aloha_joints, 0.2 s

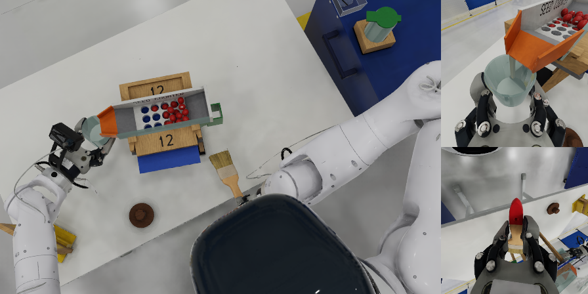R joints 19 -43 -44 -131 -107 -34 11, 237 -75 129, 9 42 -91, 10 90 42, 26. L joints 23 -55 -20 -49 48 -47 19, 580 137 187, 41 -88 -26, -91 -42 0, 75. Camera 195 26 1299, 17 -11 -98, -52 -85 0
[0.408, -0.958, -0.357, -0.858, 0.833, -0.825, 0.327, 0.64, 0.326, -0.759, -0.760, -2.288, -1.876, -0.593, 0.190, 0.23]

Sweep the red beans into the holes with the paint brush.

[0.408, -0.957, -0.356, -0.859, 0.832, -0.824, 0.328, 0.30, 0.404, -0.656, -0.731, -2.315, -1.805, -0.595, 0.125, 0.00]
